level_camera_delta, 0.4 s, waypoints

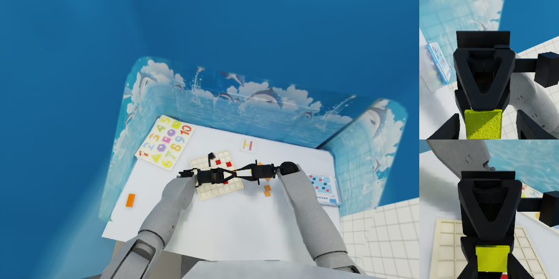R 111 778 278, -98 21 0, -7 -33 94, 23. L 97 778 274, 97 -23 1, -21 -92 -34, 45. Base. Head 0 60. Camera 913, -1 87 50, 100 1 0

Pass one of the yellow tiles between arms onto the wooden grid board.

R500500500500500500497 L496501502500500501501 B500500500
